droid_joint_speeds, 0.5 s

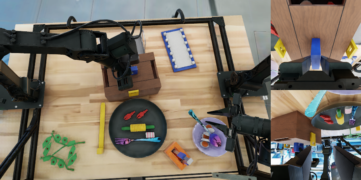R joints 75 80 53 -71 58 -81, -154 -266 174, 29 79 -54, -93 36 1, 29. L joints 13 106 86 -41 -1 -1, 51 5 147, 6 -47 -88, 99 13 -1, 20. Camera -201 -3 748, 27 -1 -96, -5 -100 0

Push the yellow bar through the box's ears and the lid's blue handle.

[0.01, -0.06, -0.05, 0.07, 0.06, -0.10, 0.63, 0.01, -0.01, -0.01, 0.01, 0.01, 0.02, 0.50]
